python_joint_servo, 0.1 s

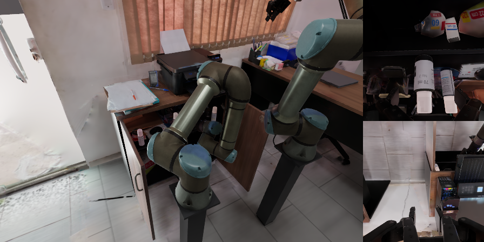R joints 57 -106 78 -83 -76 -33, 455 -366 765, 42 2 -91, -6 100 0, 35. L joints 30 -27 125 -228 -43 -41, 540 22 108, 85 -1 -53, 1 100 0, 88. Camera -416 548 944, 73 -33 -59, -41 -91 0
right.servo_j([0.990, -1.851, 1.361, -1.452, -1.322, -0.581])
right.gripper.move(0.035)
left.servo_j([0.516, -0.473, 2.188, -3.976, -0.753, -0.722])
left.gripper.move(0.088)

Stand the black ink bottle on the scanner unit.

left.servo_j([0.520, -0.469, 2.183, -3.977, -0.755, -0.720])
